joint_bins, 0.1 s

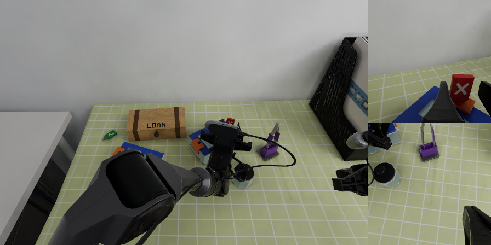R joints 4 50 -32 2 42 -4, 222 -278 165, 56 6 -82, 11 -99 0, 0. L joints -54 135 -76 -42 -55 21, 439 -84 84, 94 -33 -12, -34 -94 1, 40. Camera 13 42 567, 67 2 -74, 0 -100 -3

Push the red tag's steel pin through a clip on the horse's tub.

128 128 128 128 128 128 0 127 126 130 126 130 128 104
